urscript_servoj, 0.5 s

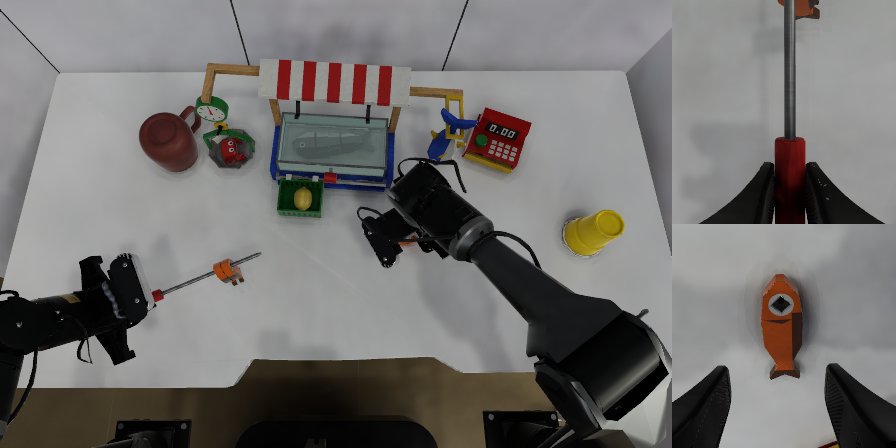R joints 32 112 -84 -18 68 -77, 352 -153 59, 13 -23 -97, 89 46 1, 52. L joints 11 63 -43 -19 60 88, 222 283 117, 28 -24 -93, -91 -37 -18, 16. Camera 127 2 757, 31 -1 -95, -2 -100 0
servoj([0.5638, 1.9474, -1.4700, -0.3185, 1.1890, -1.3473]) # right
rq_move(121) # right
servoj([0.1859, 1.0928, -0.7453, -0.3341, 1.0398, 1.5371]) # left
rq_move(214) # left

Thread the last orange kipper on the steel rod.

servoj([0.5551, 1.9795, -1.4426, -0.3280, 1.1298, -1.3438]) # right
rq_move(255) # left
